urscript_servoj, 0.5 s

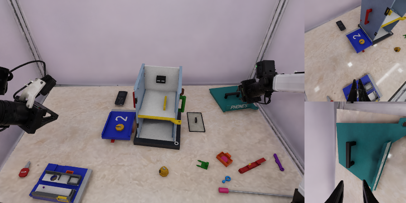R joints -5 118 85 -14 -9 75, 545 -417 90, 67 10 -74, -71 -20 -67, 31. L joints -12 51 60 -53 17 16, 240 297 263, 60 -43 -68, -58 -81 0, 4. Camera -174 19 664, 76 -2 -65, -2 -100 0
servoj([-0.0792, 2.0588, 1.4764, -0.2471, -0.1592, 1.3077]) # right
rq_move(171) # right
servoj([-0.2085, 0.8916, 1.0453, -0.9332, 0.2999, 0.2797]) # left
rq_move(245) # left

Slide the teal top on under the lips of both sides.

servoj([-0.0987, 2.1674, 1.5703, -0.1972, -0.1862, 1.3772]) # right
rq_move(167) # right
servoj([-0.2085, 0.8874, 1.0453, -0.9333, 0.2999, 0.2797]) # left
rq_move(242) # left
